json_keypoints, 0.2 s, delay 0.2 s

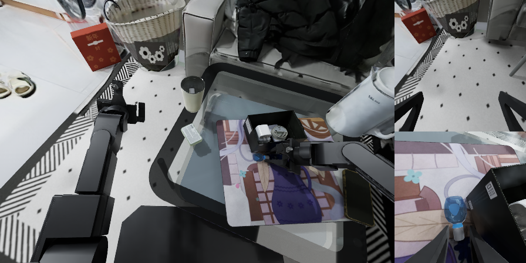R 445 -227 16, 25 64 -73, 97 -14 21, 27. L 611 279 72, 83 11 -54, 3 -99 -15, 99. Base. Camera 216 23 581, 50 0 -87, 2 -100 2
{"right": {"points": [415.0, -304.3, 103.2, 422.0, -224.1, 11.2, 467.1, -230.5, 20.9]}, "left": {"points": [510.5, 266.3, 136.6, 612.4, 220.1, 62.8, 609.0, 338.0, 80.7]}, "base": [0.0, 0.0, 0.000]}

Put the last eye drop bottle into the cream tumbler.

{"right": {"points": [414.5, -304.6, 104.3, 426.0, -225.2, 13.1, 462.0, -230.3, 20.8]}}
